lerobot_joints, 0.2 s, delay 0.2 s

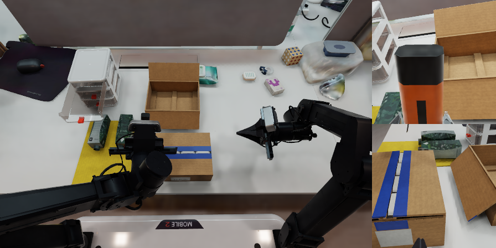R joints -10 107 64 -72 -78 -116, 298 -183 133, 7 98 -19, 100 -7 0, 0. L joints -64 74 39 1 -67 -21, 281 109 184, 96 11 -27, 7 -98 -17, 24. Camera 0 -4 704, 50 -1 -86, -1 -100 1
{"right_j1.pos": -9.5, "right_j2.pos": 106.5, "right_j3.pos": 64.1, "right_j4.pos": -71.8, "right_j5.pos": -77.7, "right_j6.pos": -116.4, "right_grip.pos": 0, "left_j1.pos": -64.2, "left_j2.pos": 74.0, "left_j3.pos": 39.2, "left_j4.pos": 0.9, "left_j5.pos": -66.9, "left_j6.pos": -21.2, "left_grip.pos": 27}

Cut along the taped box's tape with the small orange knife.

{"right_j1.pos": -9.5, "right_j2.pos": 106.5, "right_j3.pos": 64.1, "right_j4.pos": -71.8, "right_j5.pos": -77.7, "right_j6.pos": -116.4, "right_grip.pos": 0, "left_j1.pos": -69.8, "left_j2.pos": 78.3, "left_j3.pos": 31.9, "left_j4.pos": 25.7, "left_j5.pos": -72.1, "left_j6.pos": -6.0, "left_grip.pos": 0}
